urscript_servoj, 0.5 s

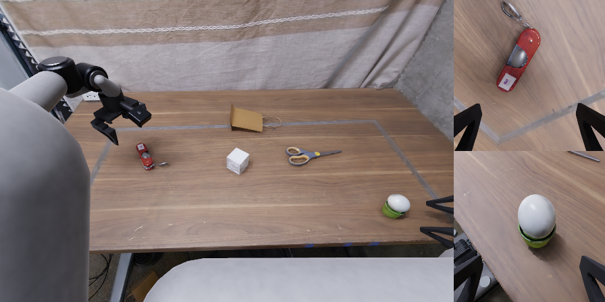R joints 45 45 58 -107 27 1 -86, 327 -439 63, 53 65 -54, 77 -64 -1, 89. L joints -43 46 -25 -69 -30 -32 -87, 566 352 130, -3 -3 -100, -87 50 1, 89. Torso joints 707. Base. Camera 64 59 571, 69 0 -72, 0 -100 0
servoj([0.7821, 0.7931, 1.0099, -1.8652, 0.4743, 0.0198, -1.5058]) # right
rq_move(2) # right
servoj([-0.7422, 0.8115, -0.4418, -1.2041, -0.5172, -0.5529, -1.5259]) # left
rq_move(2) # left
set_torso([0.707])
set_base([0.000, 0.000, 0.0000])

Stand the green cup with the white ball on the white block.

servoj([0.7633, 0.7940, 0.9815, -1.8533, 0.4587, 0.0039, -1.4797]) # right
set_base([0.000, 0.000, 0.0001])
